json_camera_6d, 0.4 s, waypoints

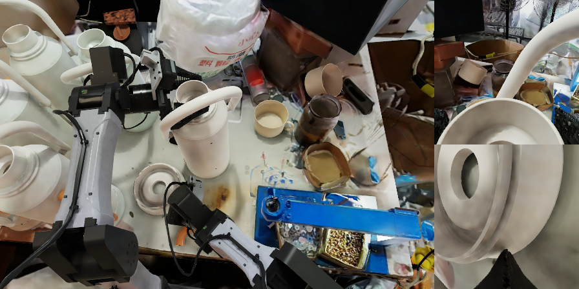R -127 192 754, -55 5 83, 81 29 52, 0. L -38 -110 543, 97 -14 20, 21 86 -45, 83. Camera 781, -6 -44 -90
{"right": {"position": [-0.127, 0.192, 0.754], "rotation": [0.215, -0.957, 0.196, 0.806, 0.288, 0.518], "gripper": 0.000}, "left": {"position": [-0.038, -0.110, 0.543], "rotation": [0.112, -0.484, -0.868, 0.214, 0.865, -0.454], "gripper": 0.083}}

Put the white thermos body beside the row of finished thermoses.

{"right": {"position": [-0.127, 0.192, 0.754], "rotation": [0.215, -0.957, 0.196, 0.806, 0.288, 0.518], "gripper": 0.000}, "left": {"position": [-0.036, -0.106, 0.554], "rotation": [0.129, -0.498, -0.858, 0.222, 0.857, -0.464], "gripper": 0.083}}
